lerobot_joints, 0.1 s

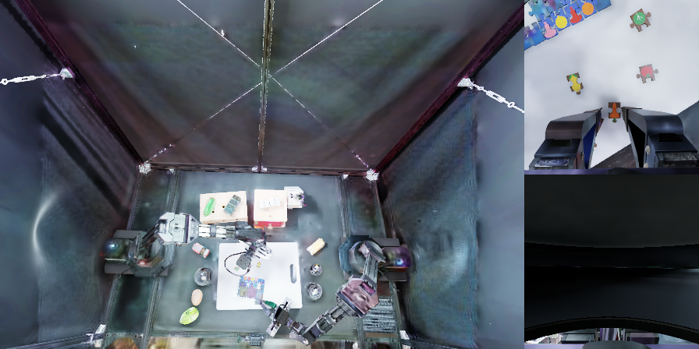R joints 47 40 16 -86 69 143, -189 -23 20, 53 78 -34, -83 56 -1, 0. L joints 5 31 -3 -8 67 130, 11 12 26, -14 7 -99, 53 85 -1, 20. Camera -205 19 1252, 44 -2 -90, 2 -100 4
{"right_j1.pos": 47.2, "right_j2.pos": 39.9, "right_j3.pos": 15.7, "right_j4.pos": -85.5, "right_j5.pos": 69.2, "right_j6.pos": 143.0, "right_grip.pos": 0, "left_j1.pos": 5.3, "left_j2.pos": 31.3, "left_j3.pos": -3.4, "left_j4.pos": -8.2, "left_j5.pos": 66.7, "left_j6.pos": 129.8, "left_grip.pos": 33}

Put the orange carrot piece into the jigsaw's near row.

{"right_j1.pos": 47.2, "right_j2.pos": 40.1, "right_j3.pos": 15.8, "right_j4.pos": -85.0, "right_j5.pos": 68.8, "right_j6.pos": 142.9, "right_grip.pos": 0, "left_j1.pos": 5.2, "left_j2.pos": 31.7, "left_j3.pos": -2.8, "left_j4.pos": -8.2, "left_j5.pos": 66.3, "left_j6.pos": 129.8, "left_grip.pos": 33}
